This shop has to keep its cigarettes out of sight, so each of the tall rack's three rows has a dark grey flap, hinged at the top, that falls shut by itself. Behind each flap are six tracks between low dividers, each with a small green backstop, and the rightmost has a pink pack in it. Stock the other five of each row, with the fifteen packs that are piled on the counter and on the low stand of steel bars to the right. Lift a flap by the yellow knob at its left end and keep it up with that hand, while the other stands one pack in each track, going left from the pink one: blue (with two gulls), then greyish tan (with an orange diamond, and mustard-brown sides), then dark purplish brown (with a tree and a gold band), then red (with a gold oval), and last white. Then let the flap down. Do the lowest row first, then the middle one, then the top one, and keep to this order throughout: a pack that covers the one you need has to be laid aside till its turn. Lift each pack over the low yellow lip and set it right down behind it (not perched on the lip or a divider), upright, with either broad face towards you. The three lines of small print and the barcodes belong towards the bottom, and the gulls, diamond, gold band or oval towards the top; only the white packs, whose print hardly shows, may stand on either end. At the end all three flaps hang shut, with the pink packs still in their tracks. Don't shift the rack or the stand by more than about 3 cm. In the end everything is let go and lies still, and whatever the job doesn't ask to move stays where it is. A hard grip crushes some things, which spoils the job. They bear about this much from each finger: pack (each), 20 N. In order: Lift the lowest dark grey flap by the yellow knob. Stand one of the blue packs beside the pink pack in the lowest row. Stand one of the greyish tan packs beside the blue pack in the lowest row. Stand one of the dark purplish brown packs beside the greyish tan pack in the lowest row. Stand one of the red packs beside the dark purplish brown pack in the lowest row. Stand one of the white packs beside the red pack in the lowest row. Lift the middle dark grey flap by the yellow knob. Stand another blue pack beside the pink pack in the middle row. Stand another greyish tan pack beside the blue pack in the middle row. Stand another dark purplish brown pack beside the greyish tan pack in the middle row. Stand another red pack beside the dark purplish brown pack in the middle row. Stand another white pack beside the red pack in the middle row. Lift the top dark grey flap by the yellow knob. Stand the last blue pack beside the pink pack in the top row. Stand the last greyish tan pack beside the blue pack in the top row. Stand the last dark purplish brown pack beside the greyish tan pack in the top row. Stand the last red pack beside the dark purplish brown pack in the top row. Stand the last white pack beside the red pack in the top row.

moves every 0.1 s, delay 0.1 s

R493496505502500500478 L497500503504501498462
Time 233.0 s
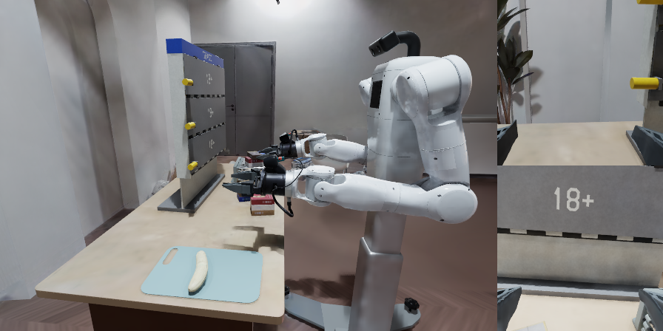C516 R511566534403518515515495599089e650561511 L484561433402501521521500598088e625564408

R485492511504499500478 L494500506508502496462
R483489513510498501487 L492498508511503495475
R486490511514498501500 L491498509513503495494
R489493507517496501500 L489498511515503494500
R491494505519495501500 L487498513516504492500
